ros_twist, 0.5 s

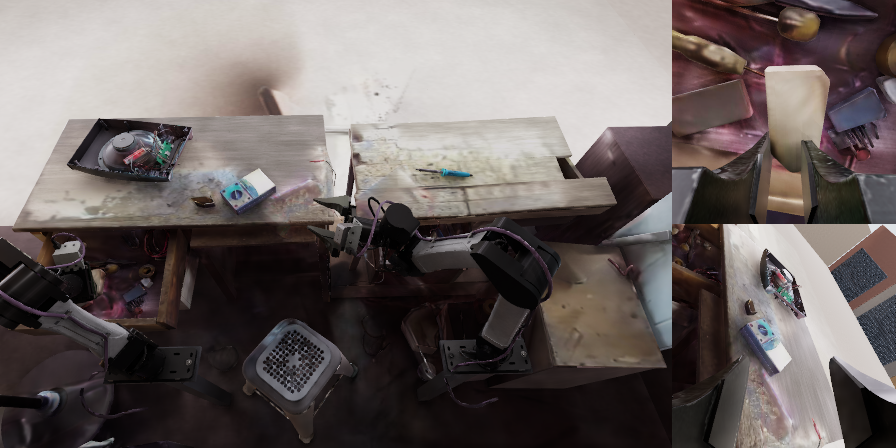R 281 9 211, 20 97 12, 63 -22 75, 65. L 209 637 -40, 58 13 -80, 17 -99 -4, 22. Camera -183 -17 908, 53 -3 -85, -3 -100 1

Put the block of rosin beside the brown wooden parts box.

right_twist: {linear: {x: 0.000, y: 0.000, z: 0.000}, angular: {x: 0.00, y: 0.00, z: 0.00}}
right_gripper: {position: 0.065}
left_twist: {linear: {x: 0.001, y: 0.001, z: 0.041}, angular: {x: -0.01, y: 0.00, z: 0.00}}
left_gripper: {position: 0.000}
